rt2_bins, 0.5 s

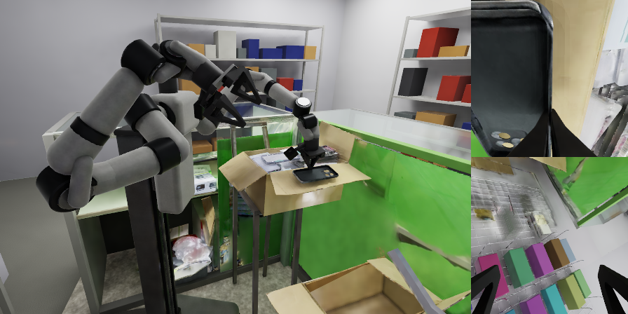R 325 -248 400, 79 3 -62, 28 88 40, 89. L 529 194 104, 9 23 -97, -46 87 16, 2. Base. Camera 389 -792 492, -16 93 -34, 99 17 0

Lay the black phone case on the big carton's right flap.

0 128 128 128 128 128 128 3 128 128 119 119 126 125 255 128 128 128
